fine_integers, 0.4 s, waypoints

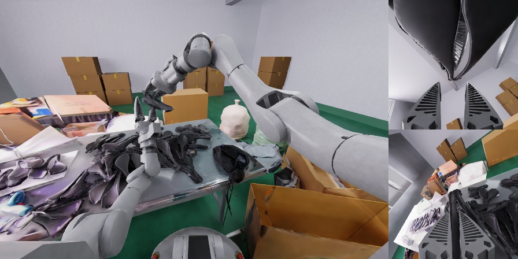R 431 229 446, 48 68 -55, 39 -73 -56, 21. L 468 264 410, 67 15 72, 57 -73 -38, 71. Base. Camera -236 22 615, 89 -1 -46, -1 -100 0
43125,22916,44609,-22579,-2478,-8135,2132,46798,26428,40956,-9441,1687,-22022,7083,0,0,0

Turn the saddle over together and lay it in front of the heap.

43124,22916,44609,-22586,-2480,-8148,0,49225,25410,44214,-9402,1814,-22043,7026,-20,13,5
